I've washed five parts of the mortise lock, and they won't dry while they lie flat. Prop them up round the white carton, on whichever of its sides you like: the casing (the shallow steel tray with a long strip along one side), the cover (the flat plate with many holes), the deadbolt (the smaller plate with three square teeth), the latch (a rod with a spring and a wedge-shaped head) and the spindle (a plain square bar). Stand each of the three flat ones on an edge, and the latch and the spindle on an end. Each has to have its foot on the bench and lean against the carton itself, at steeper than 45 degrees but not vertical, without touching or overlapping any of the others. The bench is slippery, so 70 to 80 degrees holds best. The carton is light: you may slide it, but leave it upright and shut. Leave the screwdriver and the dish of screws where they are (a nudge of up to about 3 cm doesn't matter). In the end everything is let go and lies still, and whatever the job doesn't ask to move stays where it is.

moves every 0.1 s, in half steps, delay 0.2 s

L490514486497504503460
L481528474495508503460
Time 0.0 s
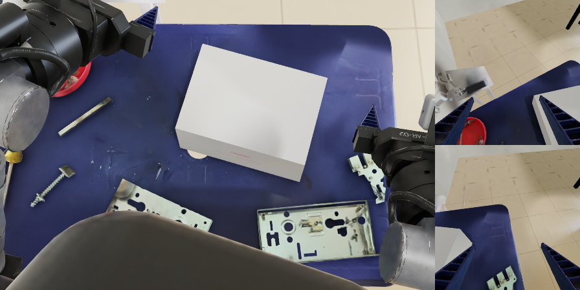C576 R575689311513557581599500485103e550656193 L473661344536558573589501455103e428657245

L468540463493506504460e430490463
L464544458495504503463e417484453
L470544456495506505475
L472544456495506505489
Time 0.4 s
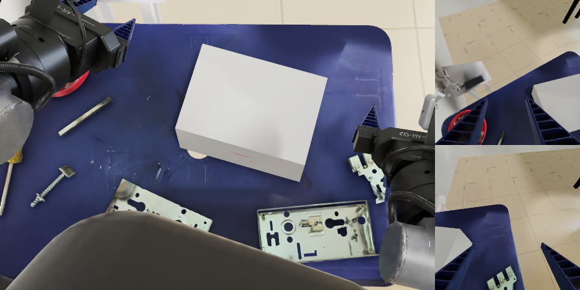C576 R575689311513557581599500485103e550656193 L468668337539561569587501450046e420656239

L467544455497504503500e447476441
L463548454495504503500e442470439
L477532469497504503500
L480530470497502503500
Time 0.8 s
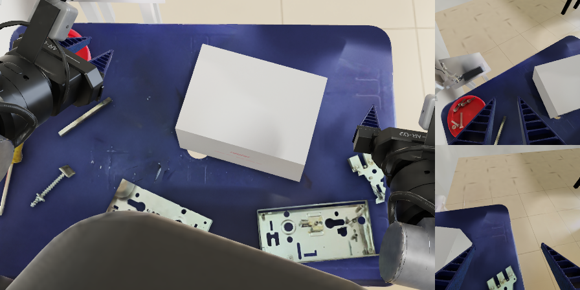C576 R575689311513557581599500485103e550656193 L462677328540564566585502447035e411652228

L473540460497504503500
L469546454495504503500e466466449
L465548455495502503500e467464453
L467548453495504503500
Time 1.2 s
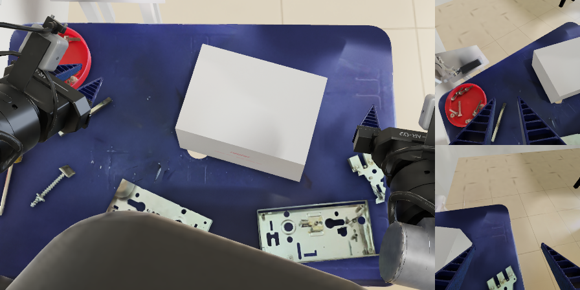C576 R575689311513557581599500485103e550656193 L457684321540566563584502445035e405647219

L471544460495504503500
L471542460497504503500
L467546455497504503500
L474538463494502502500
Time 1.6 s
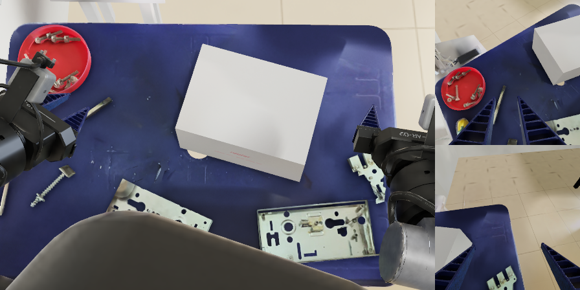C576 R575689311513557581599500485103e550656193 L452692313541568561582502442035e400641210

L474536465494502502500
L470542458495504503500
L464550451493506506500
L470546456495506503500
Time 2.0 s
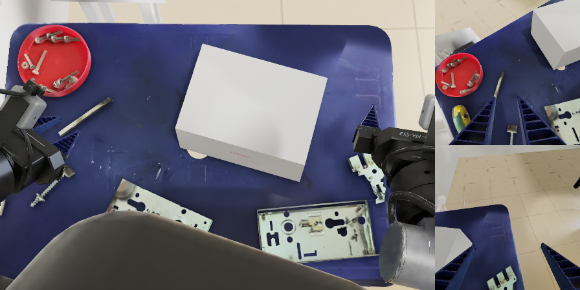C576 R575689311513557581599500485103e550656193 L446700305541570558580502440035e397635205

L471542460495504503500
L473540462495504503500
L477534467495504503500
L477532469495504503500
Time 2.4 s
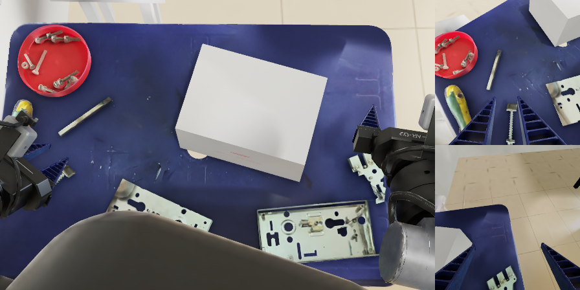C576 R575689311513557581599500485103e550656193 L441708297542573554578502437035e393629203

L487518481
L488518485497504503500
L490516484497504503500
L490516486
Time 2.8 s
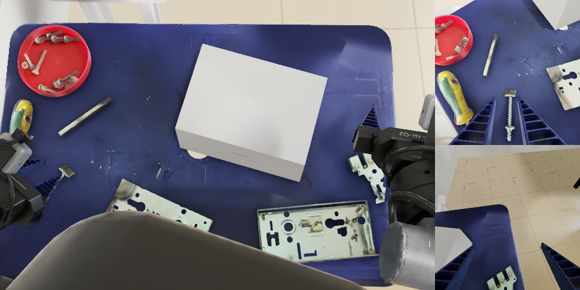C576 R575689311513557581599500485103e550656193 L438712293542575551576501435035e390626203

L493514487496502501500
L491512490496504501500
L492510492
L497508495499502502500
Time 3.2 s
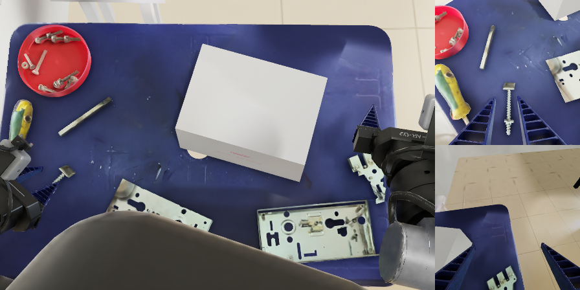C576 R575689311513557581599500485103e550656193 L436715290542576549575500434035e389625204

L496510493497504503500
L496510493495504503500
L494510493495506503500
L498504499
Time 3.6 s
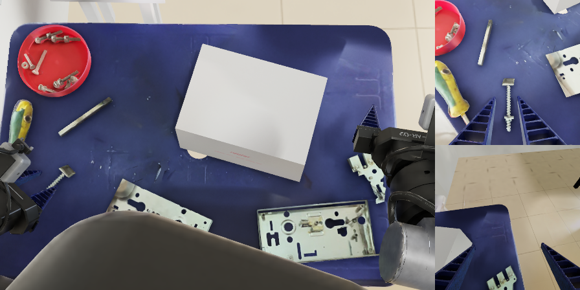C576 R575689311513557581599500485103e550656193 L435717289542578546573501432035e388625205

L498502499
hold
hold
L501506498
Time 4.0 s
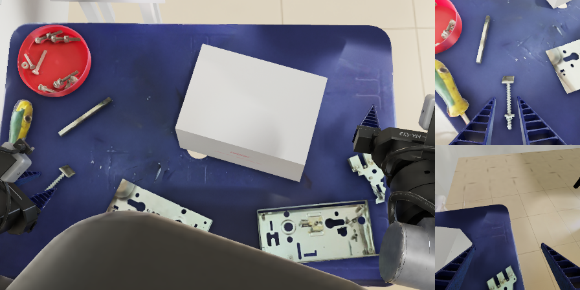C576 R575689311513557581599500485103e550656193 L435717289542579545572500431035e387625206

L501512498
L502514499
L501508502
L502506501
L502508501
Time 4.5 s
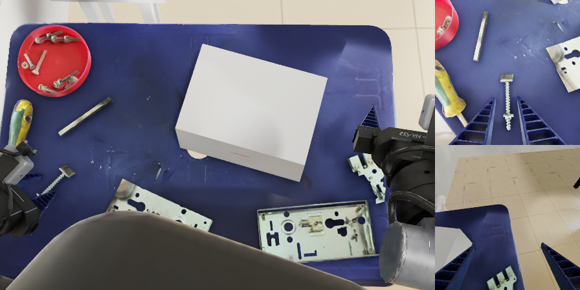C576 R575689311513557581599500485103e550656193 L435719288542579544572500431035e387625207

L502512499
L500508500
L502504499
L502504501
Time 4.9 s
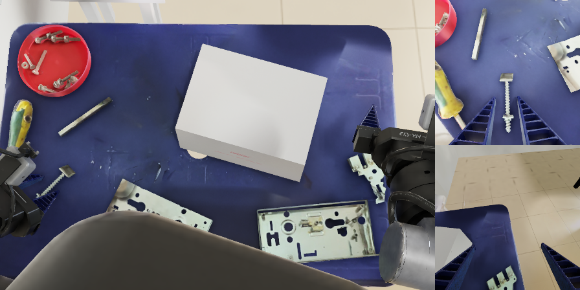C576 R575689311513557581599500485103e550656193 L435721288542579544572500431035e387626207

L502504501
L502504501
L502504501
L501506502
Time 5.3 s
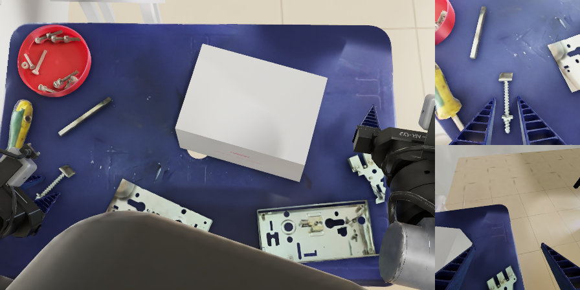C576 R575689311513557581599500485103e550656193 L436722288542579544572500431035e388627207

L501506502
L501504502
L500500500
L500500500
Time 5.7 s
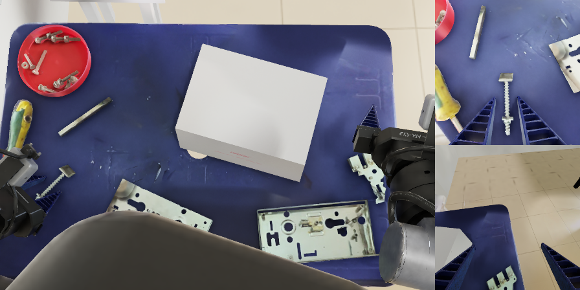C576 R575689311513557581599500485103e550656193 L436723289542579545572500431035e388627208

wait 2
L500500500500500500465
L500500500500500500465
L500500500500500500479
L500500500500500500495
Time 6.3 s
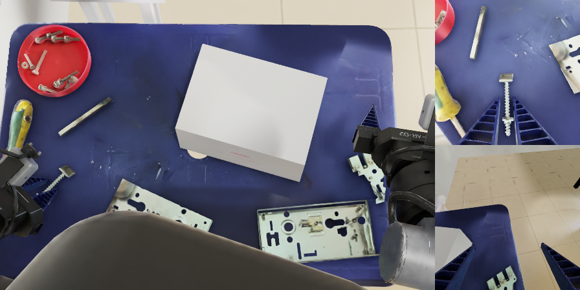C576 R575689311513557581599500485103e550656193 L436722289542579544572500431005e388627208

L500500500500500500495
L500500500500500500495
L500490500
L500480500
L501464502
L501454502
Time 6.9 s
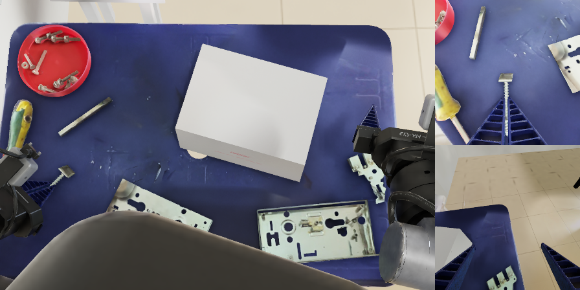C576 R575689311513557581599500485103e550656193 L436721288542579544572500431006e388626207

L499468502
L499488502
hold
hold
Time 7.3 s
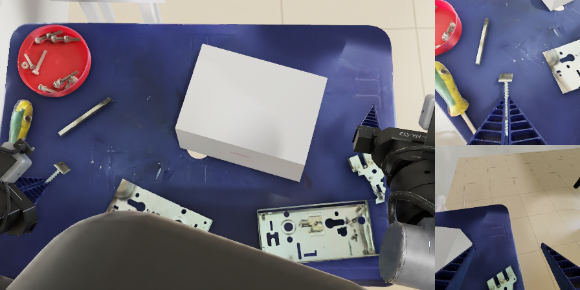C576 R575689311513557581599500485103e550656193 L436715288542579544572500431006e387624206

hold
L511494503504514509495
L522490505510526516495
L537488507513532517495
L543494505511532520495
L552492509511532520495
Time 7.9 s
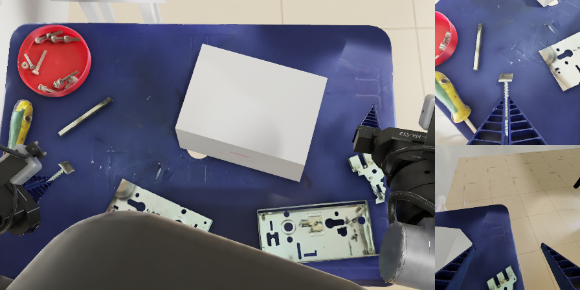C576 R575689311513557581599500485103e550656193 L439714289541581542560511421006e387626207

L556492510511532518495
L558492509513532517495
L560494509513532517495
L565494510510532516495
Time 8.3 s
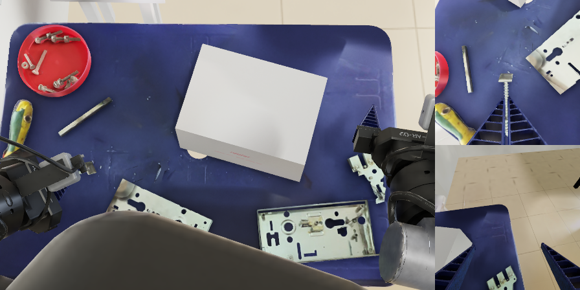C576 R575689311513557581599500485103e550656193 L448713291537584540538526411006e390632211

L565494512511532518495
L565492512513532517495
L565492510512532515495
L560494509513532517495
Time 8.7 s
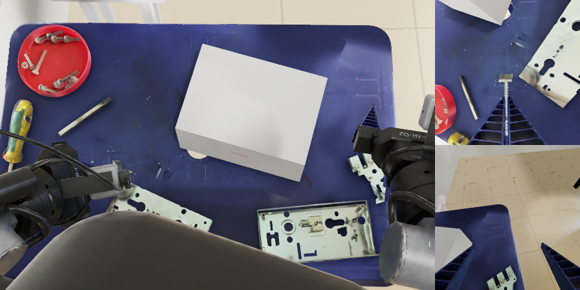C576 R575689311513557581599500485103e550656193 L460713293534586539512537408006e395639218

L560494509511532518495
L558496508511532518495
L552496509513532517495e513520567
L549498506511532518495e510514576
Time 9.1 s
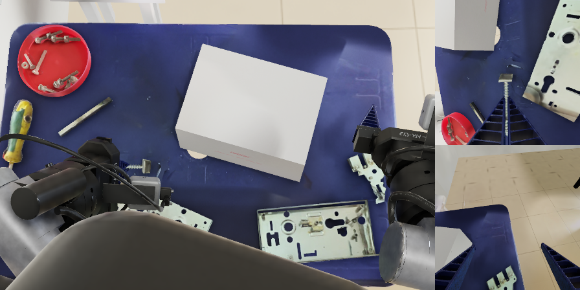C576 R575689311513557581599500485103e550656193 L470712294532587538488544411006e399645225

L544498509512534522495
L541498508514534521495
L539498506513532517495e517504572
L535500505511532518495e511496582
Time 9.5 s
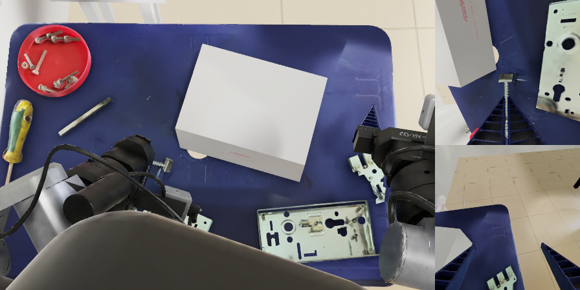C576 R575689311513557581599500485103e550656193 L480711296528588539459548423006e403649240

L529498509514534521495
L529498507514534521495
L526500505511532520495e522492567
L524500506513530519495e517484574
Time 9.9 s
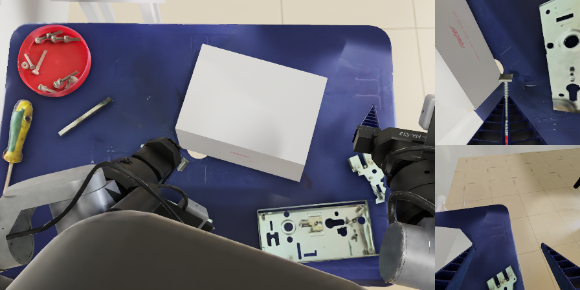C576 R575689311513557581599500485103e550656193 L486711297525588541435546439006e407649253

L517500508513532519495
L511500501507520513495
L507500504509518512495
L511502503510526516495e518478559
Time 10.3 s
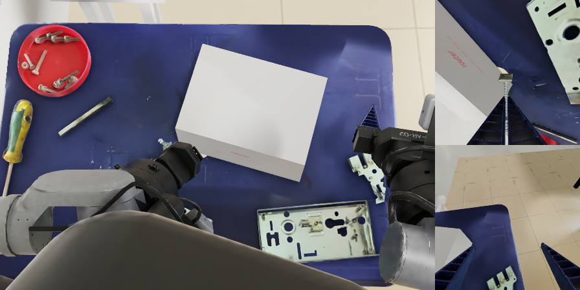C576 R575689311513557581599500485103e550656193 L489711298522588543420542456006e411647264

L509502502507518511495e517472564
L504498509510520514495
L507502502511528518495
L507502504513532519495
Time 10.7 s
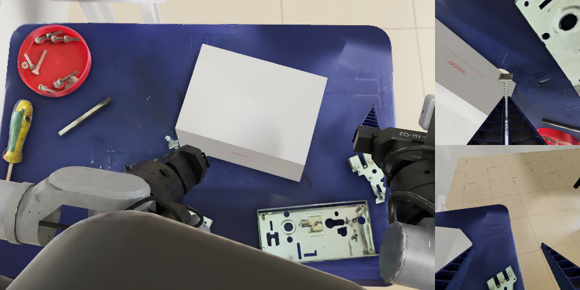C576 R575689311513557581599500485103e550656193 L491711299521587545411536472006e414643273

L507502502513532519495e528472553
L505500503514530521495e534466559
L503498510516532521495
L503502503514532521495
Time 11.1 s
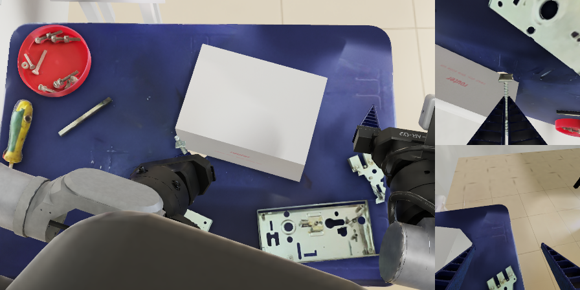C576 R575689311513557581599500485103e550656193 L492711299519586548404526493006e417640279

L502502501513532519495e533472539
L503500503515532519495e544462548
L503500505516532521495
L502500501509518512495
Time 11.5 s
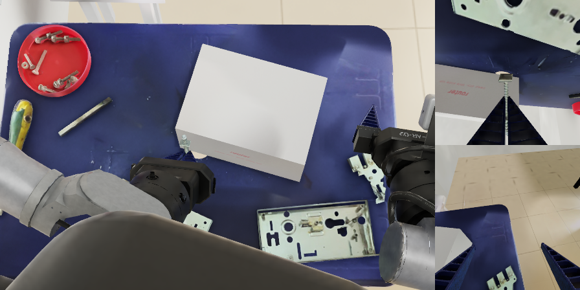C576 R575689311513557581599500485103e550656193 L492711300519583553402509520006e423635287

L500500500503506503495e513490511
L500500500e508492508
hold
hold
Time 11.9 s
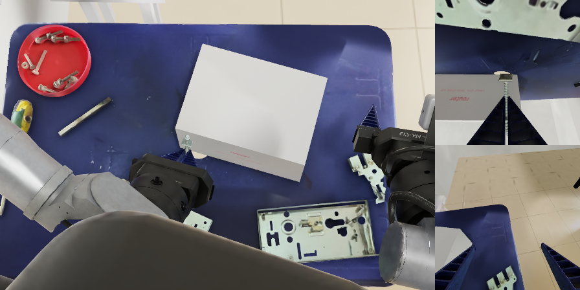C576 R575689311513557581599500485103e550656193 L492711300518582555404503528006e428631291

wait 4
L503504503
L503508505
L502510508e525482516
L502506506e531476523
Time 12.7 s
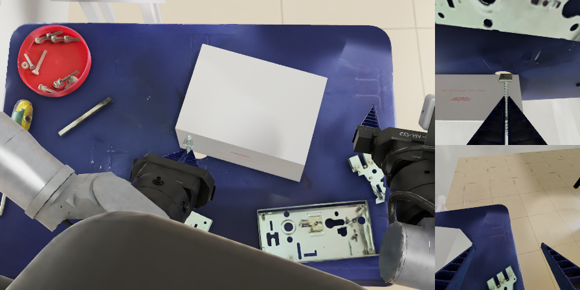C576 R575689311513557581599500485103e550656193 L493712300519582554404503528006e429630292

L503502510
L502504508
L502504506e520486511
L501504504e524484512
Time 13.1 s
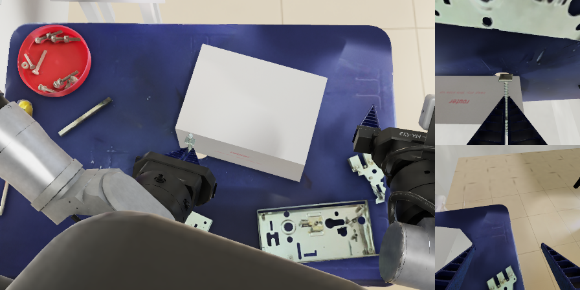C576 R575689311513557581599500485103e550656193 L493713301519582554404503528006e433628294

L501502504
L499504502
L499504502
L499506502
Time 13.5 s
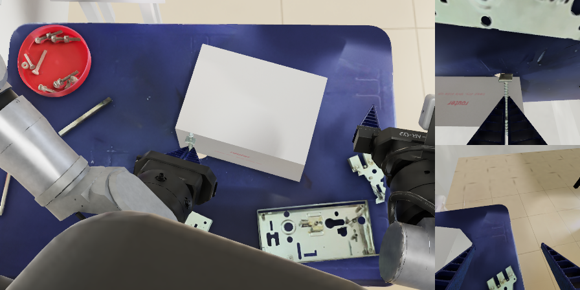C576 R575689311513557581599500485103e550656193 L493714301519582554404503528006e435626296

L500506500
L500506500e511496501
L500500500
hold
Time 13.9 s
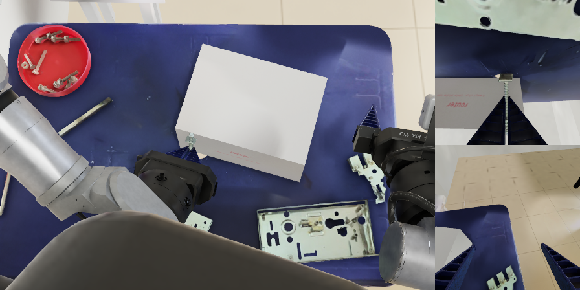C576 R575689311513557581599500485103e550656193 L494714302519582555404503528006e435626296

hold
hold
L500500500500500500519
L500500500500500500519
L500500500500500500515
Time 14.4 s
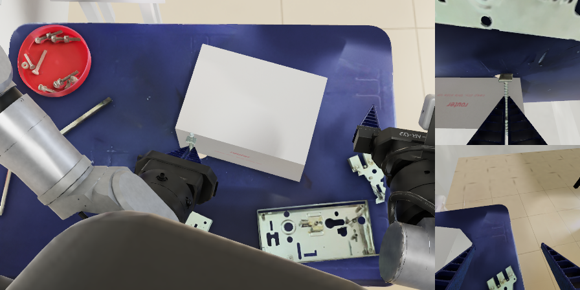C576 R575689311513557581599500485103e550656193 L494714302519582555404503528009e436625296

hold
hold
hold
hold
